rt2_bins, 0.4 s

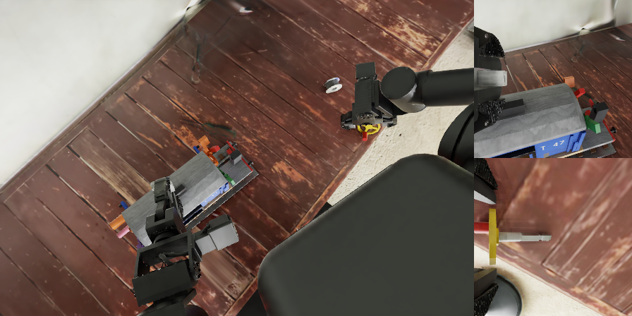R 100 -505 23, -27 -31 -91, -75 -53 40, 79. L 373 61 261, 60 -42 -69, -63 29 -72, 20. Camera 180 48 953, 18 -20 -96, -75 -66 0

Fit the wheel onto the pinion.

0 130 128 129 128 127 128 176 128 128 128 128 128 128 255
